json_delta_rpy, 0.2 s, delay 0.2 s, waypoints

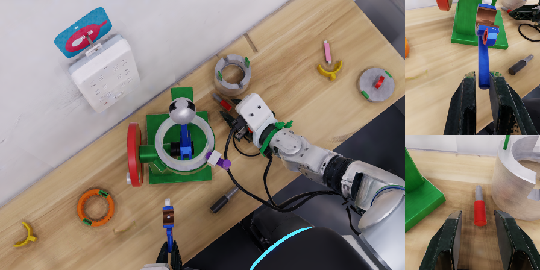R 314 -149 19, 87 17 -46, 18 -98 -3, 28. L 161 104 92, 70 -57 -42, -55 -82 19, 10. Camera 127 59 1050, 17 -12 -98, -60 -80 0

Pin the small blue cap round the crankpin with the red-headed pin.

{"right": {"position": {"x": 4.3, "y": -2.3, "z": -7.3}, "rotation": {"roll": -1.1, "pitch": -0.5, "yaw": 1.1}, "grip": 0.00}, "left": {"position": {"x": -0.1, "y": 0.3, "z": -0.4}, "rotation": {"roll": 0.4, "pitch": 0.1, "yaw": -0.1}, "grip": 0.00}}
